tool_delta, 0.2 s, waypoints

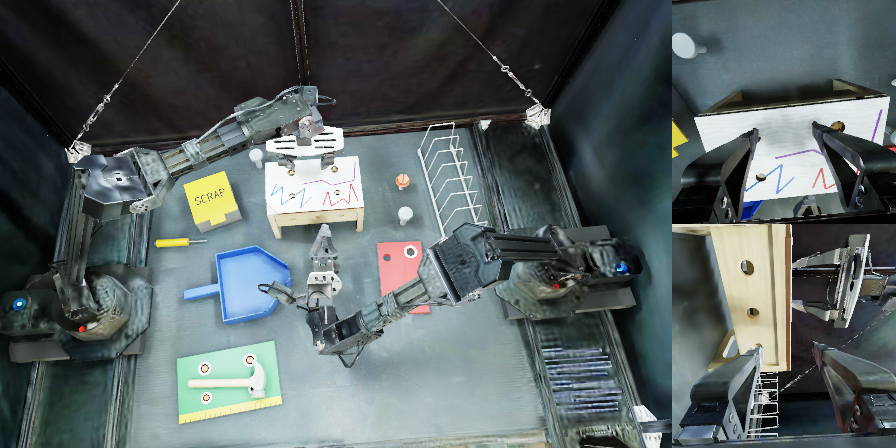R -34 856 376, -6 -2 100, -1 -100 -2, 50. L -74 837 530, 0 99 17, 100 0 3, 54. Camera 983, -1 91 42, 100 2 0

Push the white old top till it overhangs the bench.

R500500500500500500501 L496502501500500499501
